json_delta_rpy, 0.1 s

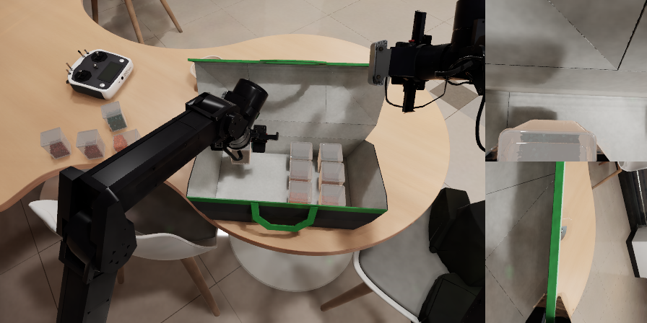R 533 -253 271, 68 44 -59, 67 -5 74, 5. L 478 37 97, 49 -4 -87, -8 -100 0, 49. Camera 0 -1 704, 57 4 -82, 2 -100 -4

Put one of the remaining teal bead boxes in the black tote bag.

{"right": {"grip": 0.00}, "left": {"position": {"x": 1.9, "y": -0.6, "z": -11.5}, "rotation": {"roll": 0.0, "pitch": 0.4, "yaw": 0.0}, "grip": 0.40}}
